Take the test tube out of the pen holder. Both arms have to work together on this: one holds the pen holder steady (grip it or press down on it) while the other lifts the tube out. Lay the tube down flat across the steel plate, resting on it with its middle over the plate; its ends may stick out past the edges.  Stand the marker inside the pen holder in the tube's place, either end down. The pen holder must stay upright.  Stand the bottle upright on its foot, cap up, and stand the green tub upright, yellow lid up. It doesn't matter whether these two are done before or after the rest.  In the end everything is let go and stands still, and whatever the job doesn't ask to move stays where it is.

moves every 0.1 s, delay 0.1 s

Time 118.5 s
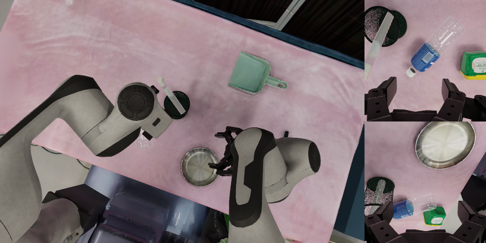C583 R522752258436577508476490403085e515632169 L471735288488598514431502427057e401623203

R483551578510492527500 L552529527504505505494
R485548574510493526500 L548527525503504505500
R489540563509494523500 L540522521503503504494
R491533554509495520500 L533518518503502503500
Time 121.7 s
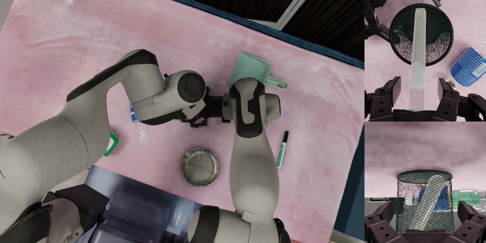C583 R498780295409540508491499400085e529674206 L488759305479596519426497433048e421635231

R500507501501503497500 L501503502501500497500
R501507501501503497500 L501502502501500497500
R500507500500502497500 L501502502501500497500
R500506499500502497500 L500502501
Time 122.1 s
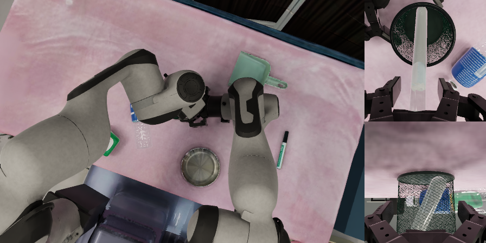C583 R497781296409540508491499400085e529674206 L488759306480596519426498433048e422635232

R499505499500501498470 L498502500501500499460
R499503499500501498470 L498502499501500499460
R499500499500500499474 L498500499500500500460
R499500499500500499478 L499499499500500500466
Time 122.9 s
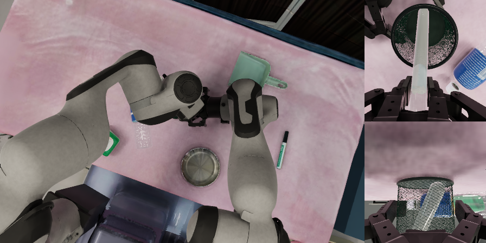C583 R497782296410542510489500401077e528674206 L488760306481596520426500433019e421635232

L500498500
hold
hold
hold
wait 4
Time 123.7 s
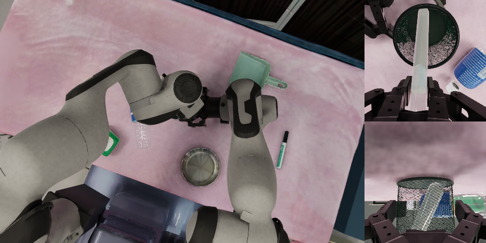C583 R497782296410542510489500401077e528673206 L488760306482596520426500433019e421635232

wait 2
R501501499 L497487501
R501502499 L495473504
R501502499 L491453508
R501502499 L487439510
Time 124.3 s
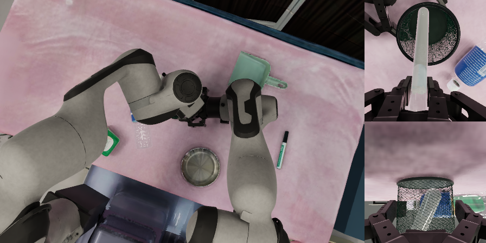C583 R497782296410542510489500401077e528673206 L488757307482596522426501433019e420634230

R501502499 L487429509
R501502499 L488426506497500499490
R501502499 L502443477493496489490
R501502499 L514462450488492480490
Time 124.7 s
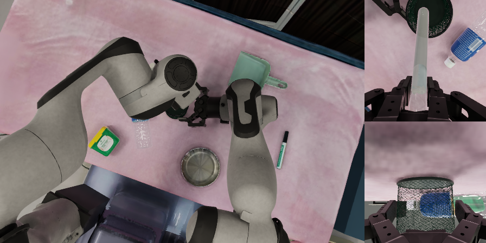C583 R497782296410542510489500401077e528673206 L485737310483596522427503432019e414629223

R501502499 L523488427484489474490
R501502499 L525507416483488471490
R501502499 L524526417484488471490
R501502499 L521538421484488472490
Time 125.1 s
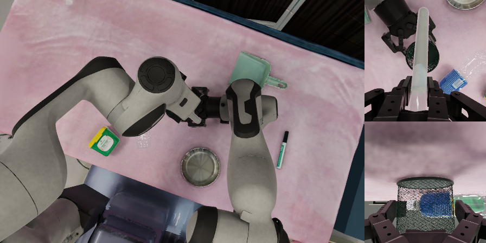C583 R497782296410542510489500401077e528673206 L493731291508600505437509423019e408625212

R501502499 L519548427485488475490
R501502499 L519553432485489477490
R500502499 L519559438486490479490
R500502499 L520561444486491481490
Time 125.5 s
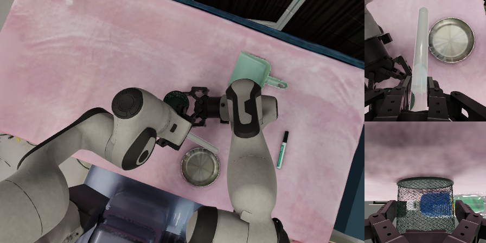C583 R497782296410542510489500401077e528673206 L500744268534593490451509413019e406624207

L516547464491494487490
L517549470492495489490
L520550472492495489490
L521549474492495489490
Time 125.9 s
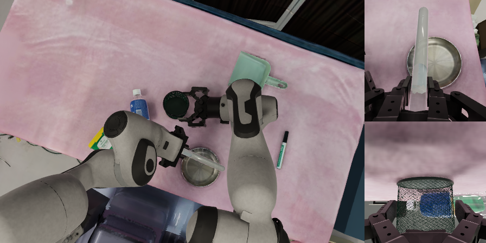C583 R497782296410542510489500401077e528673206 L502759254549585482459504409019e412626211

L521548476493497491490
L521539484494498493490
L521532489495498494490
L520520495497499495490
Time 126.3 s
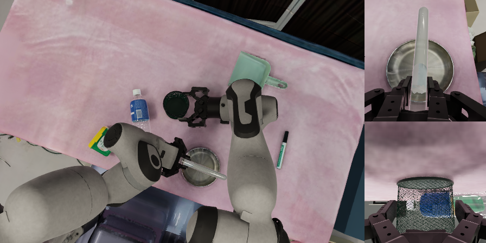C583 R497782296410542510489500401077e528673206 L504772246556580478463500407019e420630218

L518511498498499496490
L517504499499500496490
L516500500499500496490
L515500499499500497490
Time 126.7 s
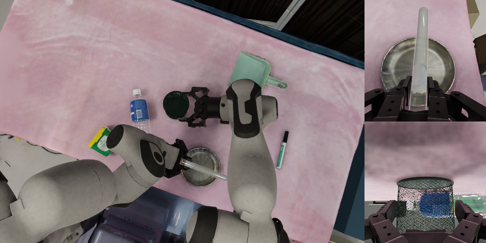C583 R497782296410542510489500401077e528673206 L505776245558578477464499407019e423632222

L514500499499500497490
L512501498
L508502498
L504502499
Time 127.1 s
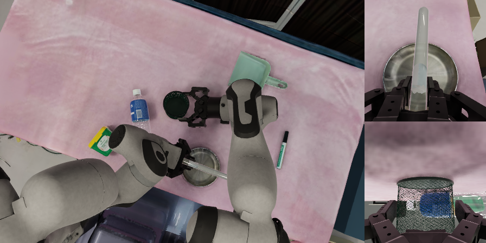C583 R497782296410542510489500401077e528673206 L508775245559577477464500407019e424632222

hold
hold
hold
hold
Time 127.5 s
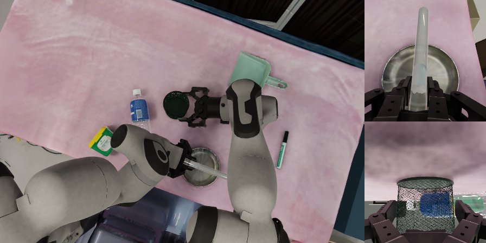C583 R497782296410542510489500401077e528673206 L509776245560577476464499407019e425633223

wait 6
R500502500500500500514 L499508500
R500502500500500500508 L500518500
R500502500500500500508 L499526500
L499532500
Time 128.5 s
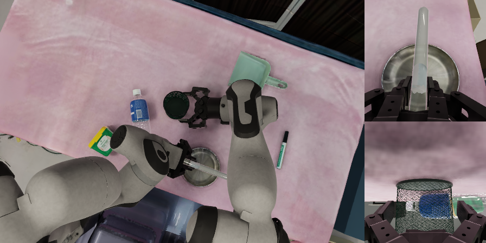C583 R497783295410542510489500401084e528674206 L508777244560576477464500407019e425634224

R498494505 L500530501
R498490507 L501526501
R499490507 L502518502
R499491507 L503512502
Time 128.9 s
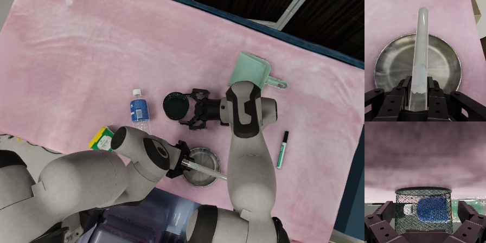C583 R497785294410542509490499401085e528674206 L507784244560576476464500407019e429637228

R500493505 L503508502
R500495502 L503506501
R500498500 L502505501500500500522
L502505500500500500522
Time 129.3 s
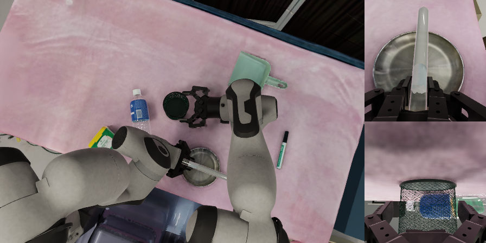C583 R497783296410542510490501401085e528674206 L508785244560576476464500407019e430638229

L501505500500500501521
L501505500500500501512
L500504500
L499502501
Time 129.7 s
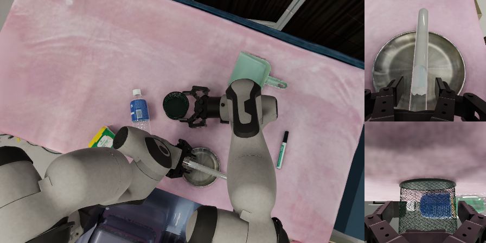C583 R497783296410542510489500401085e528674206 L508786244560576476464500407041e430639229

hold
hold
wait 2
R513496498 L499486500
R526492497 L499473500
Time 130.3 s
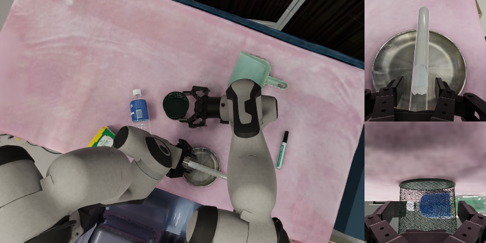C583 R497783296410542510489500401085e529674206 L508787244560576476464499407041e430639229

R539482495 L490456502501501501500
R547473494 L479442503501502502500
R541471494 L451449506502504504510
R531473495 L427461510502506506510
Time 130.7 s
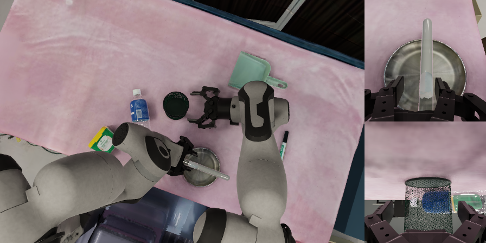C583 R507779295410542512486500401085e532672204 L508778247559577477462502408042e426634225

R516482496499497500500 L408474512502507507514
R504491497499496500500 L401483513501507507508
R499497498499496500500 L401485511500507507512
R498499498499496500500 L404485509500508507507
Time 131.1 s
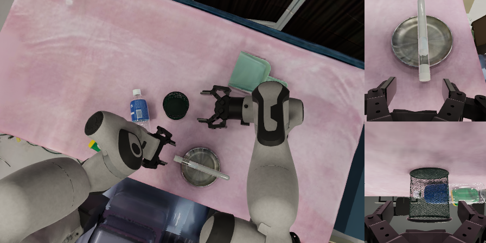C583 R514773294410542513486501401085e534670201 L486771255552582477455504411060e413627216

R498499498499496500500 L407485507500508507512
R499499498499496500500 L409484507500508507508
R500500499499497500500 L413485506500508507511
L417486505500507507506
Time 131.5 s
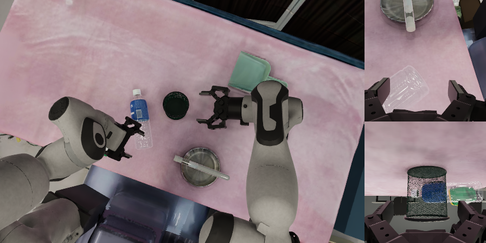C583 R513773294410542511488500401085e534670201 L459769262544586476446504416073e402624211

R501502501 L429488502500506506510
R501503501 L439489500500505505500
R501503501 L455492496499505504505
R501503501 L466493494499504503500
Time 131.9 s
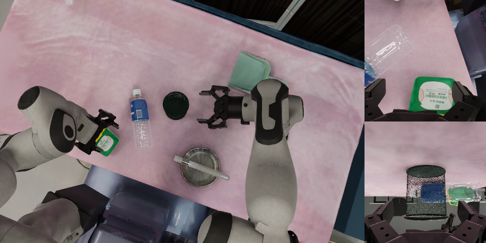C583 R513773294410542510489500401085e534670202 L439767267538589475442502419083e396623206

R500502501 L478495491498504502500
L486497489498503502500
L490497488498502501500
L492497488
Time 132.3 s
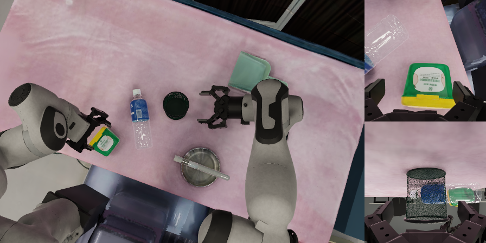C583 R513774294410542509489500401085e534671202 L434766268536590475440502420085e394623205

L492497488
L492497488
L492497490
L495498494
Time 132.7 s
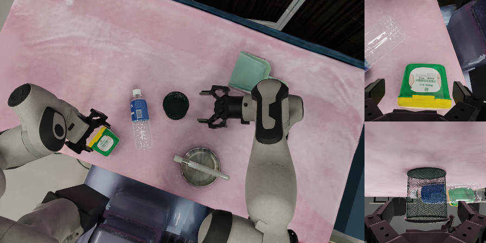C583 R513774294410542509489500401085e534671202 L433766266536589473439501421085e394623204

L497498497
hold
hold
hold
